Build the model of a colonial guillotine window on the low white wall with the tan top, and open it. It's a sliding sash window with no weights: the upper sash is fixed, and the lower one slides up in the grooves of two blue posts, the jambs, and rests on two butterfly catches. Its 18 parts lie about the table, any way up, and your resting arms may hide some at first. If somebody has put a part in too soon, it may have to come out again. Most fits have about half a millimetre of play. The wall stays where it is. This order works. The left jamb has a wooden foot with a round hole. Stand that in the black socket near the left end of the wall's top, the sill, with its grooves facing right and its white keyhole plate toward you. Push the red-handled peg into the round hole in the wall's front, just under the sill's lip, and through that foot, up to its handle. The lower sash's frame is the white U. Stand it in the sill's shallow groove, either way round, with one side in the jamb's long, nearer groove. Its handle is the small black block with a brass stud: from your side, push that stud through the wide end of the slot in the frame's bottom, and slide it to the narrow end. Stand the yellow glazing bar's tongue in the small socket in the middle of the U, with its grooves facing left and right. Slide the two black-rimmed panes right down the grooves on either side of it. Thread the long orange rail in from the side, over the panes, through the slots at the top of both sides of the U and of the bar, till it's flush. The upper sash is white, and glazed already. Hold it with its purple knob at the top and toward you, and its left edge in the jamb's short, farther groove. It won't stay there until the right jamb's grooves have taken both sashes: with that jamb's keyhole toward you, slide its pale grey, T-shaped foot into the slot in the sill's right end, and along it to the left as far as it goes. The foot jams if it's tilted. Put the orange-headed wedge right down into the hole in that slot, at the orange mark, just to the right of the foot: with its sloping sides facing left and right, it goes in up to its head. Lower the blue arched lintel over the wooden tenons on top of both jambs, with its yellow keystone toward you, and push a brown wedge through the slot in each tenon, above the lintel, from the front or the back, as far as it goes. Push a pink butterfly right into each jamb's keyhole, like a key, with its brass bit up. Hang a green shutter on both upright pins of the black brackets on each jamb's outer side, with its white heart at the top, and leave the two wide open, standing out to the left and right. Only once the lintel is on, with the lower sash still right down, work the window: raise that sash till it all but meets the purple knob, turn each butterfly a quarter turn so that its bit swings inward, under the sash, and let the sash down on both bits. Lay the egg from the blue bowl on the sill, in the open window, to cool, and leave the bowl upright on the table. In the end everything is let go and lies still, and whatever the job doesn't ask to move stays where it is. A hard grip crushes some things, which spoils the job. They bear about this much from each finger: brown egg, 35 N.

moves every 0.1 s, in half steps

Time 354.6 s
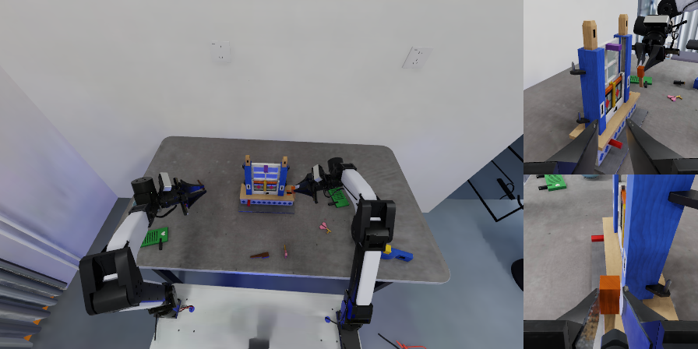C550 R534684384411545506509504599016 L450662366589515543544500410022

R488492533505492528490
R493494518503494520490
R493496512503494516490
R493502510501496514490
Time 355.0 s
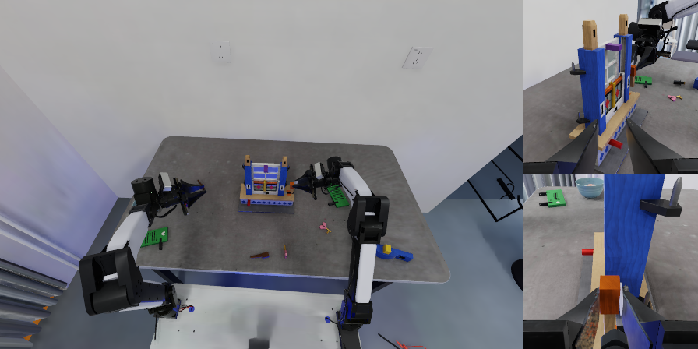C550 R533684389406535505506501600016 L450662366589515543544500410022

R494506508501496514490
R495504510501496512490
R495502510501496512490
R494502508501498512490
